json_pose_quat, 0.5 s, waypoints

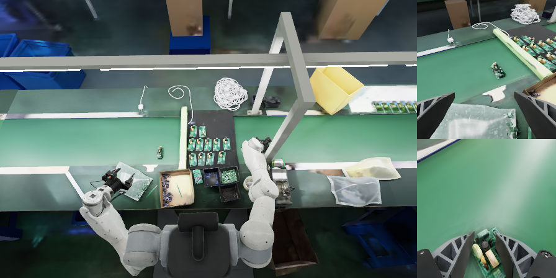R 584 -430 14, 36 -61 -71, -86 -50 0, 28. L 356 413 206, 76 -27 -59, -37 -93 -6, 80. Camera -9 -37 1336, 45 0 -89, -1 -100 -1
{"right": {"position": [0.584, -0.430, 0.014], "rotation": [0.188, 0.801, -0.462, 0.331], "gripper": 0.028}, "left": {"position": [0.356, 0.413, 0.206], "rotation": [0.062, 0.872, -0.182, 0.450], "gripper": 0.080}}

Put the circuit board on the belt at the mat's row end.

{"right": {"position": [0.587, -0.415, 0.023], "rotation": [0.191, 0.800, -0.463, 0.331], "gripper": 0.014}}
